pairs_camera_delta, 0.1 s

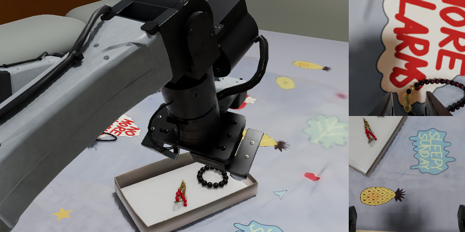R 45 64 503, 19 58 79, 89 24 -39, 97. L -239 28 1071, 12 64 76, 96 13 -26, 31. Camera 852, 0 -87 -49

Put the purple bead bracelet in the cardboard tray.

R: position x=+0 y=+0 z=+0 grip=+1 | L: position x=-4 y=+20 z=+6 rotation rx=-1.5 ry=-1.6 rz=+0.7 grip=-1
